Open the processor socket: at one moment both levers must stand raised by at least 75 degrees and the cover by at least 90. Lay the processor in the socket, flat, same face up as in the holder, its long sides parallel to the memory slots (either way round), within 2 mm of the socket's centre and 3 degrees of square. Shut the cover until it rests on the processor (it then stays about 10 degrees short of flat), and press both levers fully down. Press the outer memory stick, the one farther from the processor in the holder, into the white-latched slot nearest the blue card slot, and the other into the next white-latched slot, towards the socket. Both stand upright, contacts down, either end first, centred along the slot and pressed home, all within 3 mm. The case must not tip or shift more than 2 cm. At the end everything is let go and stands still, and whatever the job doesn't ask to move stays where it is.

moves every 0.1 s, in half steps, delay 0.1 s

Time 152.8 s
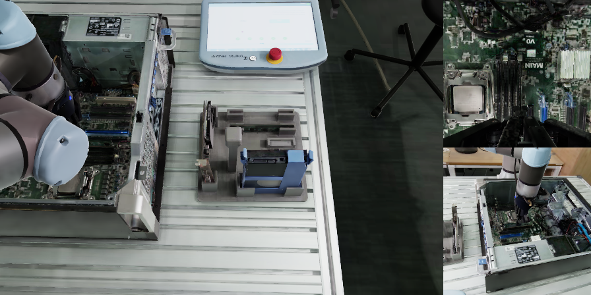C563 R427664339500600500502500600002

R500506500
R499506498
R499506498
R499506498
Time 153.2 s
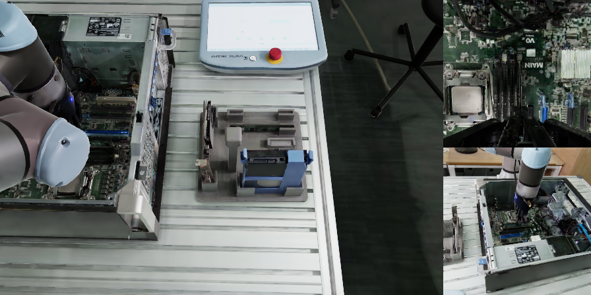C563 R427665338500600500502500600001

R500506500
R500506500
R500506500
R500504500
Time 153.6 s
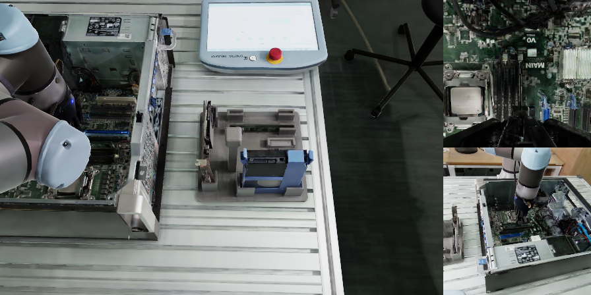C563 R427666339500600500502500600001

R500506500
R500504500
R500504500
hold
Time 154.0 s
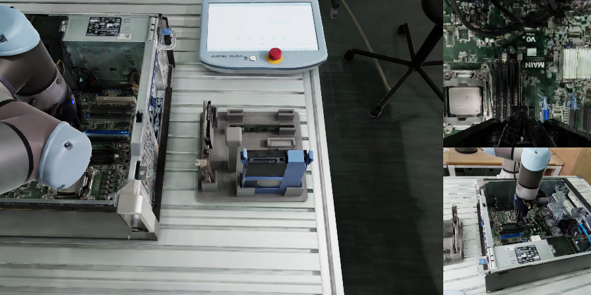C563 R427667339500600500502500600001

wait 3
R499504498
R499504498
R499504498
R498504499
R498504499
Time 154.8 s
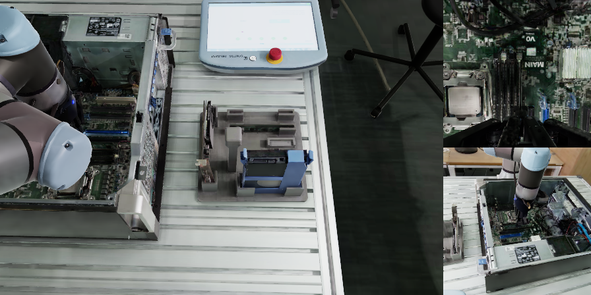C563 R427667339501600500503500600002

R498504499
R499504498
R499504498
R499504496
R499504498
R498504499
R498504499
R497502497
R499504498
R500500500
R500500500
R499496498
R499488498
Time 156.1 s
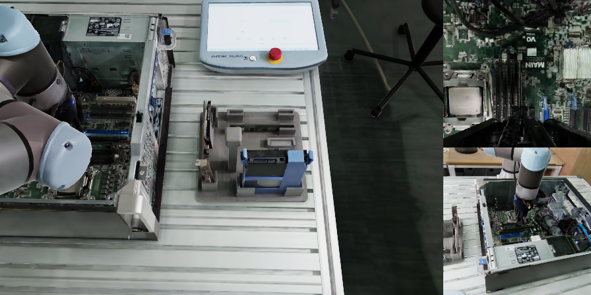C563 R427667339500600500503500600001

R500488500
R500490500
hold
hold
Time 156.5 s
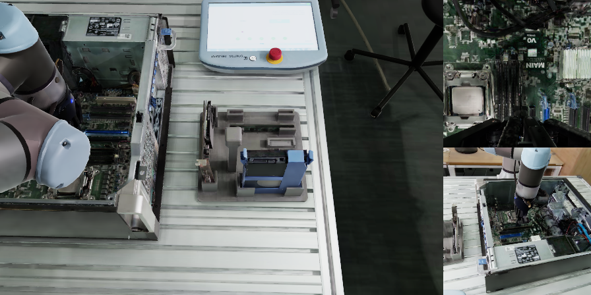C563 R427666338500600500503500600001

R501498502
R501500502
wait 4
R501502502
R501504502
R501506502
hold
hold
hold
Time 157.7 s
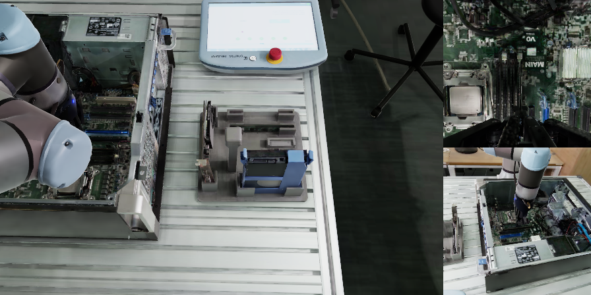C563 R427666339500600500503500600001

hold
hold
R498502501
R498504501
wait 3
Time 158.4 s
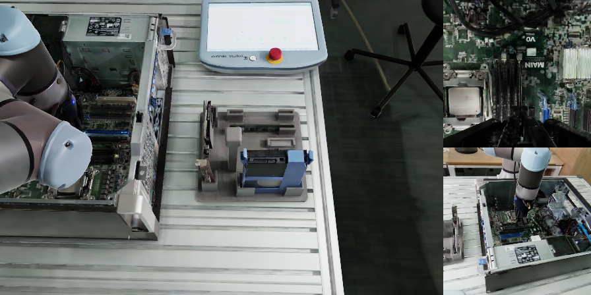C563 R427667339500600500503500600001

hold
R500500500500500500514
R500500500500500500506
R500500500500500500506
R500500500500500500495
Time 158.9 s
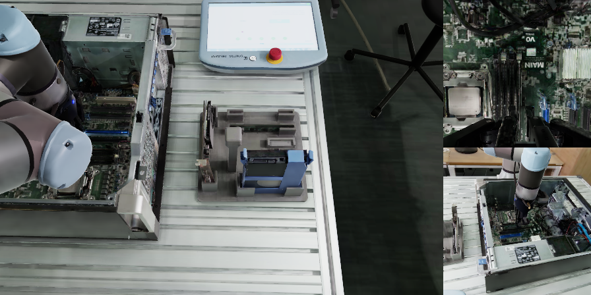C563 R427667339500600500503500600008

hold
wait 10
R499488498
R499476498
R500464500
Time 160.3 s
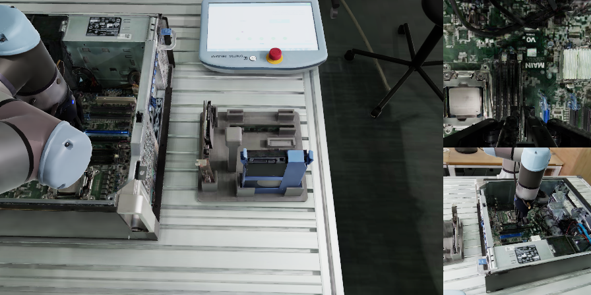C563 R427666338500600500503500600007

R501464504
R501464504
R501464502
R502464501
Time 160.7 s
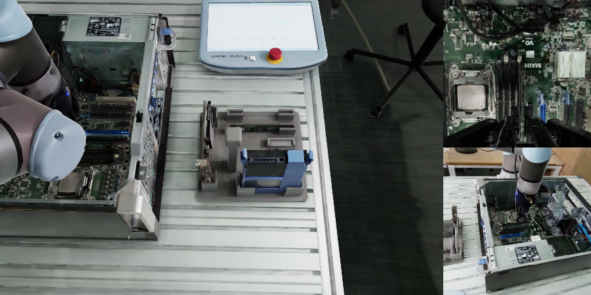C563 R427660339500600500503500600007

R502476501
R502476501500500500511
R501472502500500500510
R502462501502500499510
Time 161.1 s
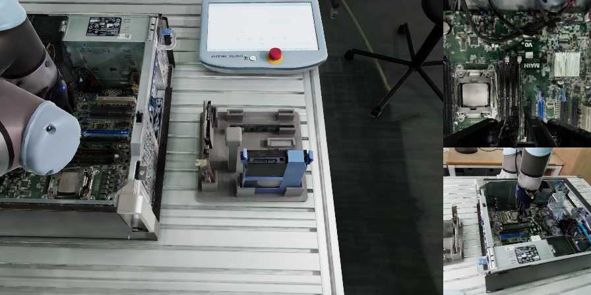C563 R427655338500600499503501600018

R502464501
R502468501
R501480502
R501490502
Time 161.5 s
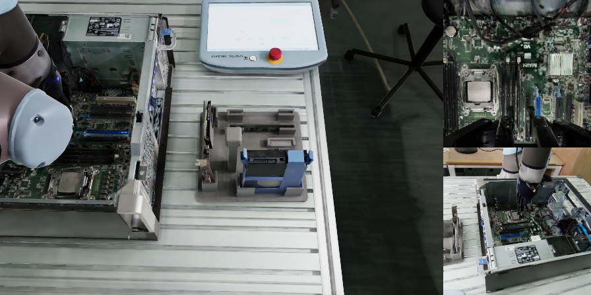C563 R427650339500600500503500600018

hold
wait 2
R504472505
R503416510
R503362510
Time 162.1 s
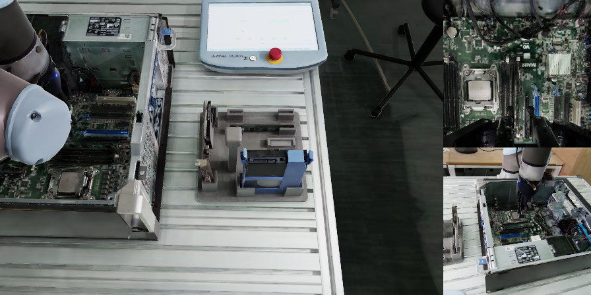C563 R427645339500600500503500600018

R499366504
R498426501
R498480499
hold
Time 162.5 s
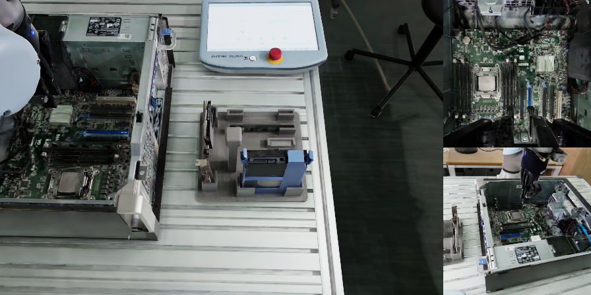C563 R427628340500600501503499600018

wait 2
R522498510
R584488538
R675480572498498501500
R762480584
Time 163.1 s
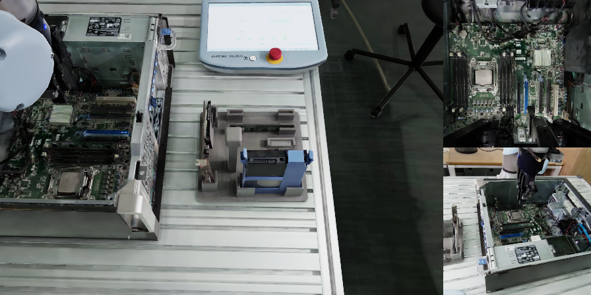C563 R440626346500600501502499600018

R822490569
R724500533
R731510508
R737520485
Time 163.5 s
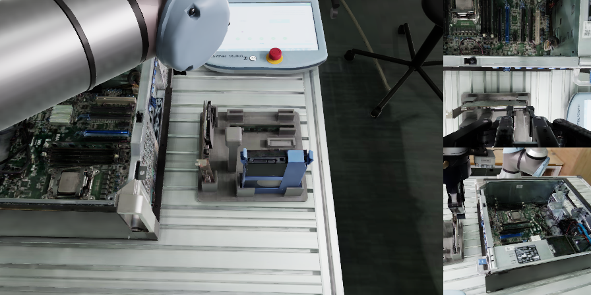C563 R483625354500600500502500600018

R713516486
R661522472500498500500
R603516476
R591514478
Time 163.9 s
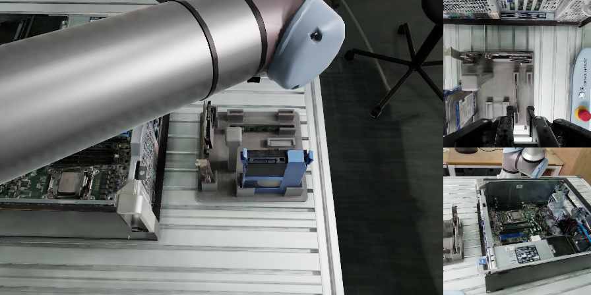C563 R520628350500600500501500600018

R521506494
hold
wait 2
R501522502
R500574508
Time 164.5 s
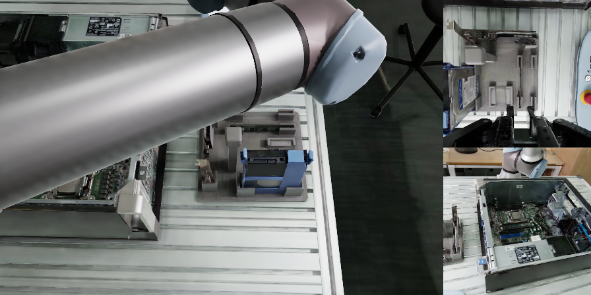C563 R523629350501600500501500600018

R495638512
R484676511
R474670505
R475622501
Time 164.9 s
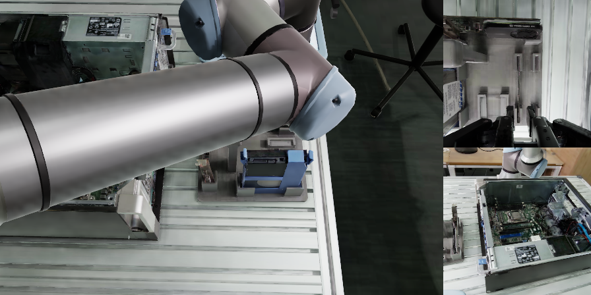C563 R521656352501600500501500600018

R485560500
R496516499
hold
hold
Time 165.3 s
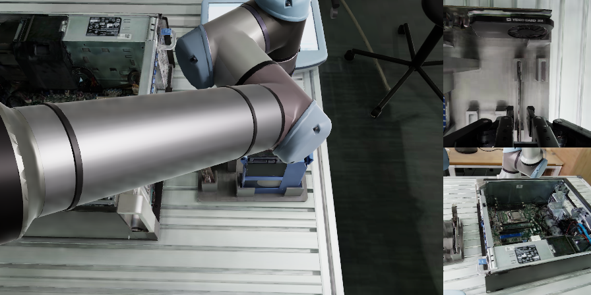C563 R519663352500600500501500600018

hold
R500508500
R500514500
R500516500
R500514500
R500512500
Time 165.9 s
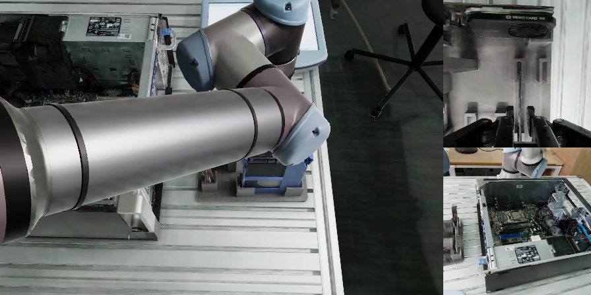C563 R519666352500600500501500600018

R500512500
R500510500
R500510500
R500508500
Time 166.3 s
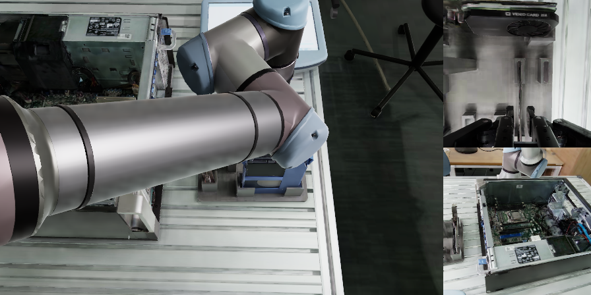C563 R519667352500600500501500600018

R500508500
R500508500
R500508500
R500506500
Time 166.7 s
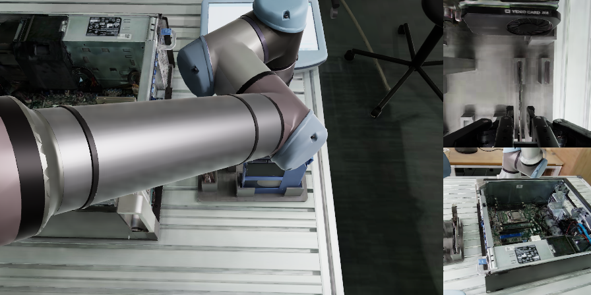C563 R519669352500600500501500600018

R500506500
R500506500
R500506500
R500506500
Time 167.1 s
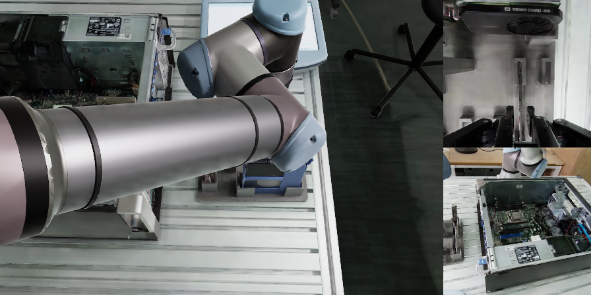C563 R519670352500600500501500600018

R500506500
R500506500
R500506500
R500506500
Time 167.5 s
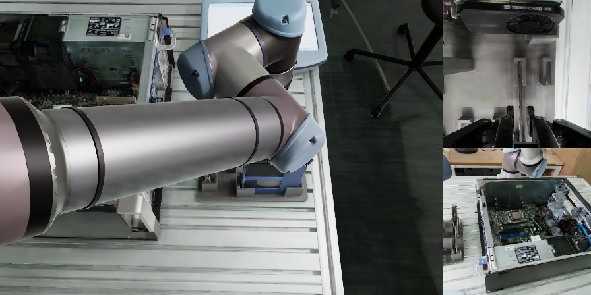C563 R519671352500600500501500600018

R500506500
hold
hold
hold
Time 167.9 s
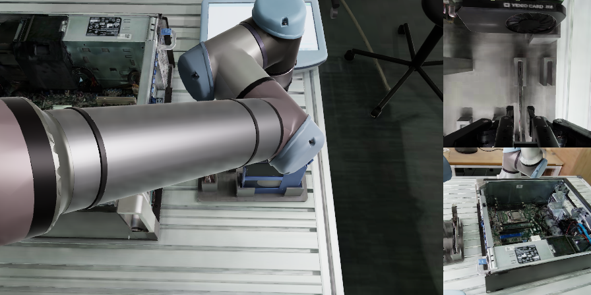C563 R519671351500600500501500600018

hold
R500500500500498500482
R500500500500498500482
R500500500500498500483
hold
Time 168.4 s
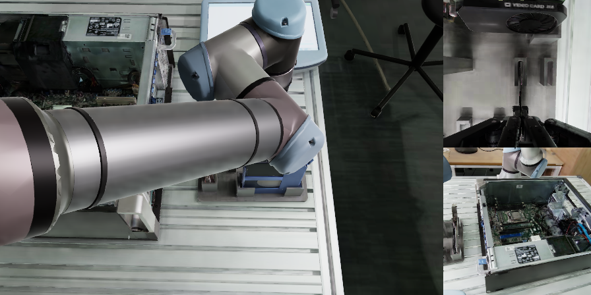C563 R519671351500600500500500600002

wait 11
R500488500
R500476500
R500466500
R502462501
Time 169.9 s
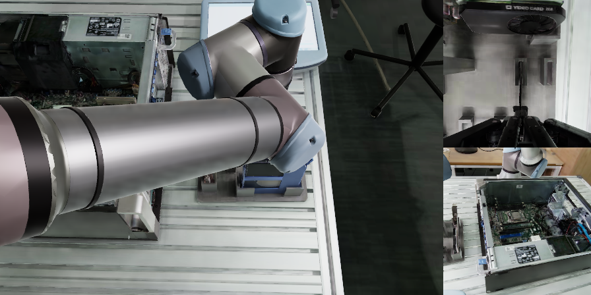C563 R519669351500600500500500600002

R502462501
R503464503
R502476501
R502486501
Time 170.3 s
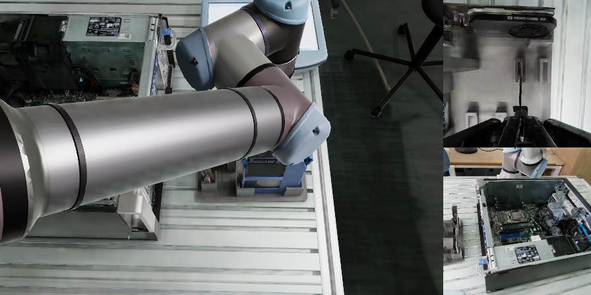C563 R519664351500600500500500600001

R501494502
R501496502
R502496501
R502496501
R502496499
R500496500
hold
R504474501
R510416505
R513342509
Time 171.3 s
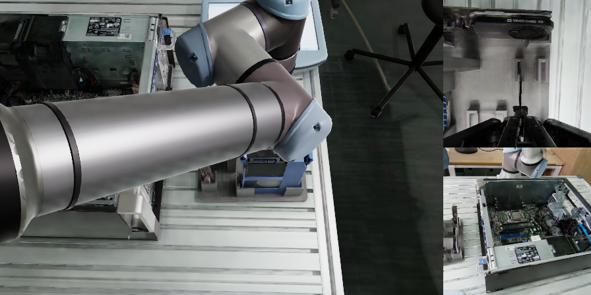C563 R519659352500600500500500600001

R507292504
R494294495
R490350493
R492426494
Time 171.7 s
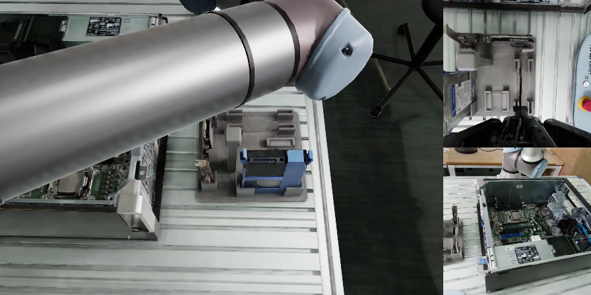C563 R519624352500600500500500600001

R498480499
hold
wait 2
R478496502
R415488510
